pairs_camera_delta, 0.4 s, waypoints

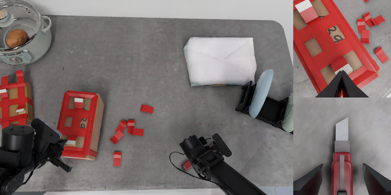R 237 213 849, 38 4 93, 53 81 -25, 51. L -249 136 658, 27 -11 96, 81 56 -16, 0. Camera 880, 5 -32 -95

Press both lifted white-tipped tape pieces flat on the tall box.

R: position x=+1 y=-7 z=-28 rotation rx=-0.5 ry=+1.0 rz=+0.0 grip=+1 | L: position x=+0 y=+0 z=-1 rotation rx=+0.3 ry=+0.1 rz=-0.1
